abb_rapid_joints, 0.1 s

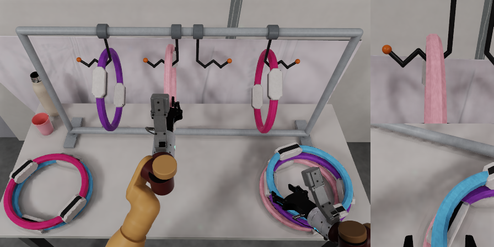R joints -39 63 24 -123 60 27 5, 408 -301 135, 76 33 -56, 38 -93 -3, 55. L joints -32 0 27 -104 -23 43 37, 612 46 340, 100 -4 -8, -4 -100 0, 22. Camera 1 1 1008, 62 -1 -79, -2 -100 -1
T_ROB_R: MoveAbsJ [-38.9,63.3,23.7,-122.9,59.6,26.6,5.0], vmax, fine, tool0;
T_ROB_R: g_MoveTo 55.4;
T_ROB_L: MoveAbsJ [-31.9,-0.1,26.9,-104.4,-22.8,42.9,36.6], vmax, fine, tool0;
T_ROB_L: g_MoveTo 21.9;

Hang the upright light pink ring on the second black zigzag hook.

T_ROB_R: MoveAbsJ [-38.8,63.3,23.7,-122.9,59.5,26.6,5.0], vmax, fine, tool0;
T_ROB_R: g_MoveTo 55.9;
T_ROB_L: MoveAbsJ [-31.7,3.3,29.8,-103.7,-26.8,39.6,39.5], vmax, fine, tool0;
T_ROB_L: g_MoveTo 0.0;
